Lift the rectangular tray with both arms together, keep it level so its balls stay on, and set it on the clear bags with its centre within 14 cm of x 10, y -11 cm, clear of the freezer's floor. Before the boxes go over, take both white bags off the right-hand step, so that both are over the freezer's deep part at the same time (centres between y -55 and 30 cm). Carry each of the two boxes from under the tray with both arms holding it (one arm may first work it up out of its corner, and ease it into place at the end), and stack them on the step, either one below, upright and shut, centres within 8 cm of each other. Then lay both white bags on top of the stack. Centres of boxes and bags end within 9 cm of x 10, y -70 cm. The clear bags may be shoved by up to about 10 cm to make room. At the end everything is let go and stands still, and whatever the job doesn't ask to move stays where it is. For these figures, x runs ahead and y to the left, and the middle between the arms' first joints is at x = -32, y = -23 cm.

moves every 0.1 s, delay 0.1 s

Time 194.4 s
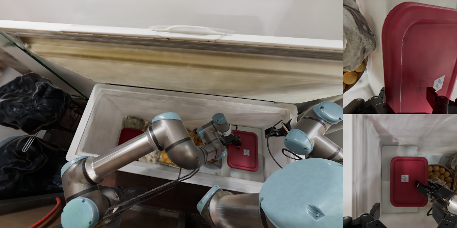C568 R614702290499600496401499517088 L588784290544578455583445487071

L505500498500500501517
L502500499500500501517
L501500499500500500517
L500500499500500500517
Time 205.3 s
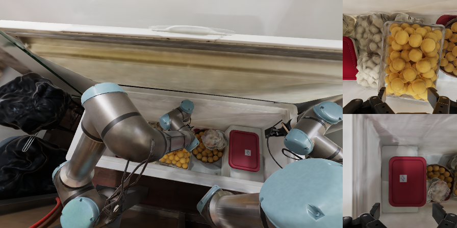C568 R614702290499600496401499517088 L488757310480595475597517484074

L475504505500500504500
L475504505500499504500
L475505505500499504500
L475505505500499504500
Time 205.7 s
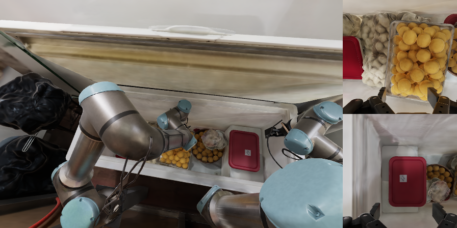C568 R614702290499600496401499517088 L483758311477594475597520484074

L474506505500500504500
L474506505500500504500
L475507505500500504500
L475507504500499504500
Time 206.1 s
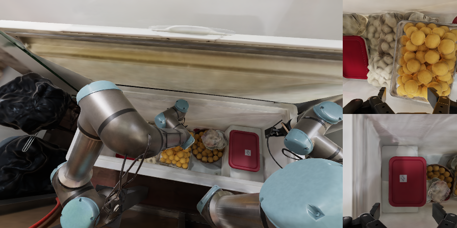C568 R614702290499600496401499517088 L477759312474593475596523484074

L475508504500499504500
L475509504500499504500
L475510504500499505500
L475510504500499505500
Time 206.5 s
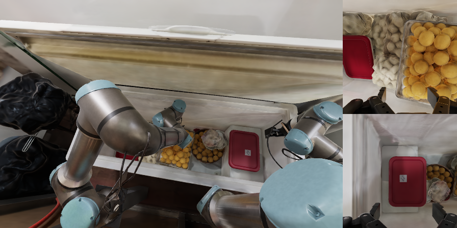C568 R614702290499600496401499517088 L471760313471592475595526485074

L475510504500500505500
L475510504500500505500
L476509504500500505500
L476510504500499505500
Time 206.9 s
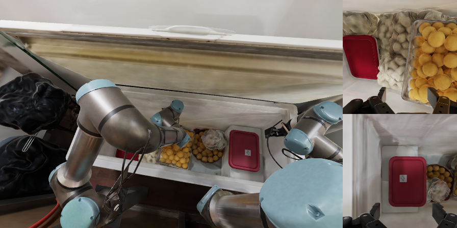C568 R614702290499600496401499517088 L466762314468591475594529485074

L476511504501499505500
L476512504501499505500
L476512504501499505500
L476512504501499505500
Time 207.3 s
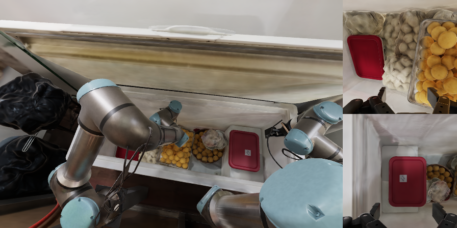C568 R614702290499600496401499517088 L461764315464590475593533486074

L476512504501499505500
L476513504501499505500
L477512504500499505500
L477513504500499505500
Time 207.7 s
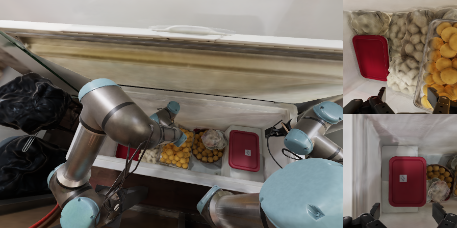C568 R614702290499600496401499517088 L455767316461589476592537487074

L478513504501499505500
L478514504501499505500
L478514504501499505500
L478515504501499505500
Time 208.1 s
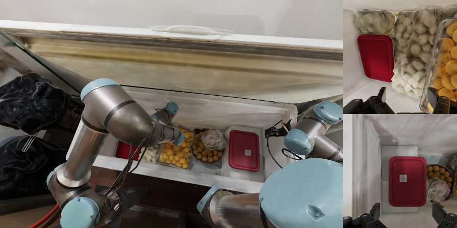C568 R614702290499600496401499517088 L450770317457587476590541488074

L478515504501499505500
L478515504501499506500
L479514504501499505500
L479515504501499506500
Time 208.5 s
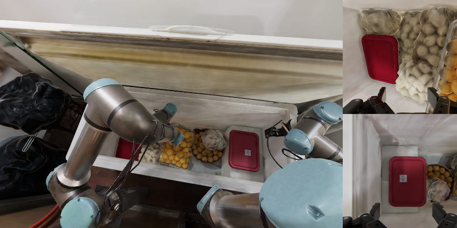C568 R614702290499600496401499517088 L445773318454585477589545489074

L479515504501499506500
L479516504501498506500
L479516504501498506500
L479516503501498506500
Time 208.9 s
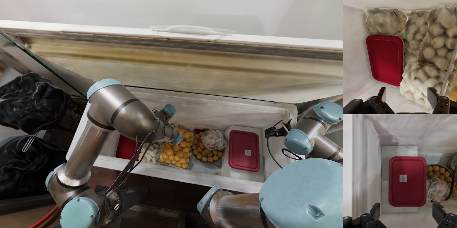C568 R614702290499600496401499517088 L440776319450583477586549490074

L479516503501499506500
L478516503501499505500
L479515503501499505500
L479515503501499505500
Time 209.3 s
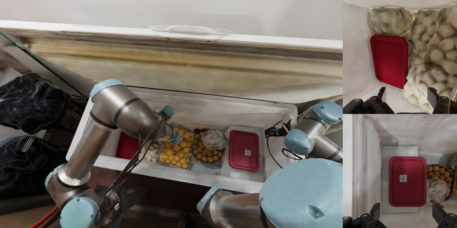C568 R614702290499600496401499517088 L435779319446581477584553491074

L480516504502499505500
L480516504502499506500
L479516504502499506500
L479516504501499506500
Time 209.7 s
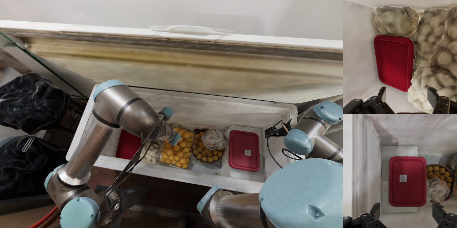C568 R614702290499600496401499517088 L431783320443579478582557492074

L478516503501499506500
L478516503501498506500
L480516503501498505500
L481517503501499505500
